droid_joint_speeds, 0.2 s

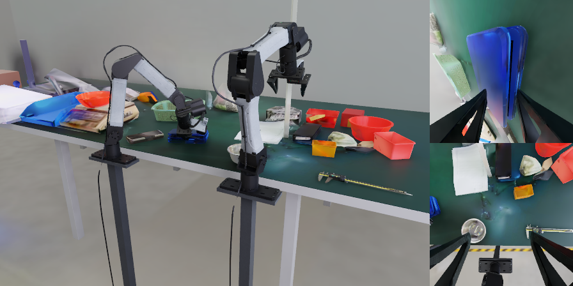R joints -13 77 97 -84 -7 -12, 273 -352 299, 45 3 -89, 2 -100 -2, 98. L joints -50 101 56 -31 -40 24, 298 127 50, 61 28 -74, -70 -26 -67, 51. Camera -938 -675 559, 83 44 -36, 46 -89 -1

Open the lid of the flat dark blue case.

[0.00, 0.00, 0.00, 0.00, 0.00, 0.00, 0.00, 0.07, -0.11, 0.18, -0.24, 0.04, 0.10, 0.49]
